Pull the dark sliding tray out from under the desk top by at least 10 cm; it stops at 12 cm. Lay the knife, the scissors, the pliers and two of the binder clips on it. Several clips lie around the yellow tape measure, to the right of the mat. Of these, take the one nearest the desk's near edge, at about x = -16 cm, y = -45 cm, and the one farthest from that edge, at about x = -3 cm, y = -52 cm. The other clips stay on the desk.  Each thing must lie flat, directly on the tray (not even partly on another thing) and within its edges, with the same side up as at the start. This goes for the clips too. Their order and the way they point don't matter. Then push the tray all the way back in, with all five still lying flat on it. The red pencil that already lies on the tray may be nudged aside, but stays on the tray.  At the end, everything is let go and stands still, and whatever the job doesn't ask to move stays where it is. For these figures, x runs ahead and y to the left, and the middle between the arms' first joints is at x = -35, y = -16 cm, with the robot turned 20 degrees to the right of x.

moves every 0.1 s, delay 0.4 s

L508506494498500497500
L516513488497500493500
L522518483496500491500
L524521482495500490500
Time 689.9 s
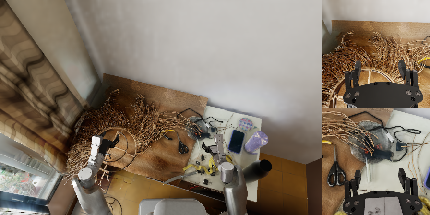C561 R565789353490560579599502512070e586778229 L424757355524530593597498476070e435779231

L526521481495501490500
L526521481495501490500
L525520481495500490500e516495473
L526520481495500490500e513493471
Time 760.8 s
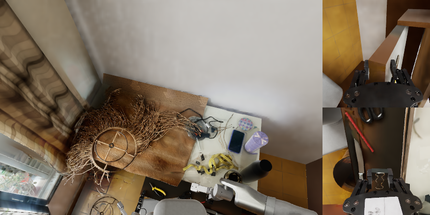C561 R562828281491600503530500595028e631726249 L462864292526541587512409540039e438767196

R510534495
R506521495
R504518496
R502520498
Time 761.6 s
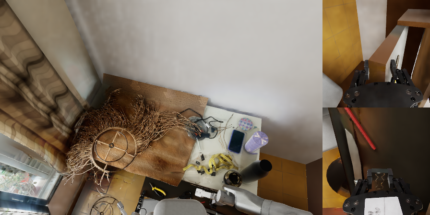C561 R571849278492600502530500595028e630731249 L462864292526541587512409540039e438767196

R499510498
R498509498
R498509498
R498509498
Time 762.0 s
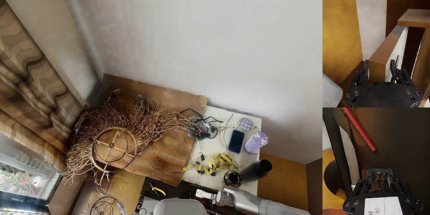C561 R572854278492600502531501595028e629734250 L462864292526541587512409540039e438767196

R499508498
R498505498
R497503498
R497502498
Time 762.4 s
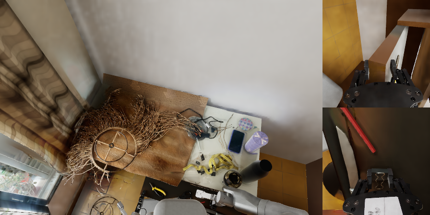C561 R572857277492600502531501595028e628735251 L462864292526541587512409540039e438767196

R497501498
R498501499
R498501499
R498501499
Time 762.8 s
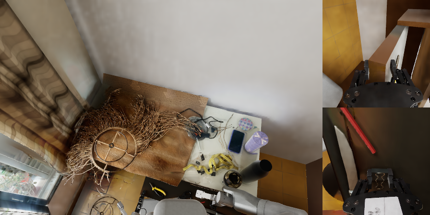C561 R572858277492600502530501595028e628736251 L462864292526541587512409540039e438767196

R498501499
hold
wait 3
R500500500501500500517
R500500500501500500517
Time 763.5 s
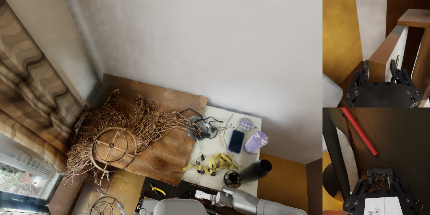C561 R572858277491600502530501595028e628736251 L462864292526541587512409540039e438767196

R500500499500500500515
hold
hold
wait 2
R500487498
